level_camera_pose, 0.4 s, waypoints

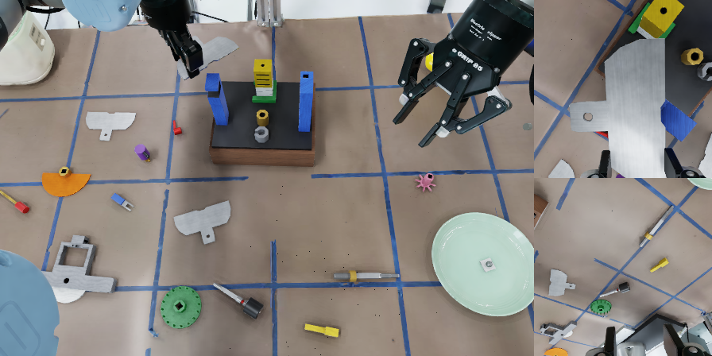R 171 451 279, -42 84 -35, 61 -2 -79, 43. L -179 565 503, 1 100 1, 59 0 -81, 48. Camera 802, -5 91 42, 100 5 0
R543613320458584465561498421043 L455641376501600501559500419048

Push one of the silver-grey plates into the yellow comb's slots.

L478638369501600500495500400037
